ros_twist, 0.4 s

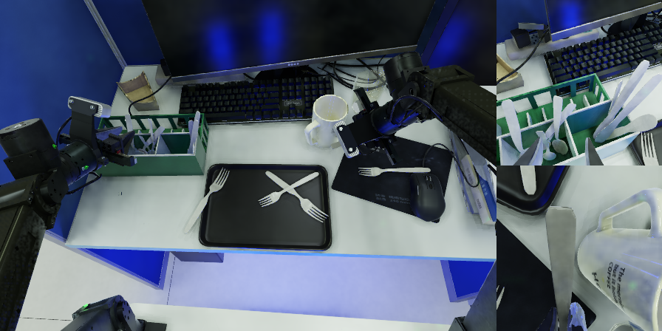R 424 -156 105, 21 38 -90, 81 44 38, 7. L 349 324 222, 83 -30 -47, -32 -95 2, 28. Camera -2 3 723, 49 11 -87, 7 -99 -9

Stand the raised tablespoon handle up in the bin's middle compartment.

right_twist: {linear: {x: -0.061, y: 0.113, z: 0.053}, angular: {x: 0.34, y: 0.18, z: 0.04}}
right_gripper: {position: 0.000}
left_twist: {linear: {x: -0.022, y: -0.122, z: 0.005}, angular: {x: -0.05, y: -0.33, z: -0.62}}
left_gripper: {position: 0.028}
